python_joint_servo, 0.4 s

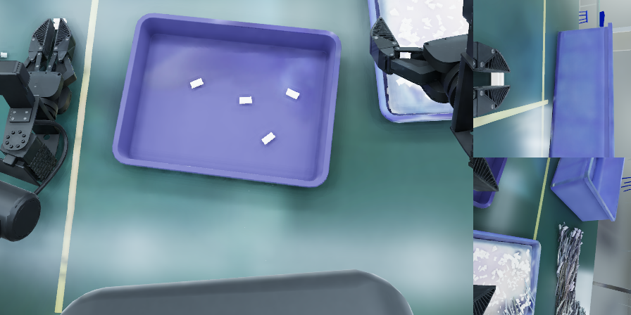R joints 0 -18 -8 -143 -48 82 -24, 480 -215 215, 81 14 -58, 17 -98 1, 108. L joints -24 45 -69 -64 62 -34 20, 560 344 19, 97 0 -23, 0 -100 0, 19. Camera 138 -17 853, 23 6 -97, 2 -100 -5
right.servo_j([-0.008, -0.307, -0.142, -2.494, -0.835, 1.439, -0.417])
right.gripper.move(0.108)
left.servo_j([-0.421, 0.779, -1.200, -1.123, 1.076, -0.599, 0.356])
left.gripper.move(0.019)

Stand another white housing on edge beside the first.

left.servo_j([-0.434, 0.759, -1.195, -1.089, 1.083, -0.594, 0.338])
left.gripper.move(0.000)
